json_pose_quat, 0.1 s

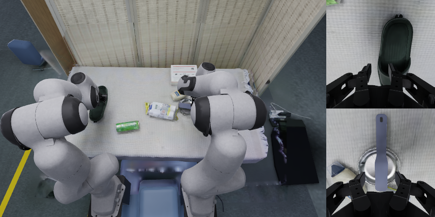R 518 -236 110, 2 9 -100, -100 6 -1, 60. L 496 354 127, 24 1 -97, -4 100 0, 36. Camera -130 -46 1131, 50 0 -87, 1 -100 1
{"right": {"position": [0.518, -0.236, 0.110], "rotation": [0.039, -0.686, 0.726, 0.029], "gripper": 0.060}, "left": {"position": [0.496, 0.354, 0.127], "rotation": [0.119, -0.019, 0.993, 0.002], "gripper": 0.036}}

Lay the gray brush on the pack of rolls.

{"right": {"position": [0.517, -0.235, 0.109], "rotation": [0.036, -0.688, 0.724, 0.034]}, "left": {"position": [0.498, 0.354, 0.126], "rotation": [0.121, -0.020, 0.992, 0.002]}}
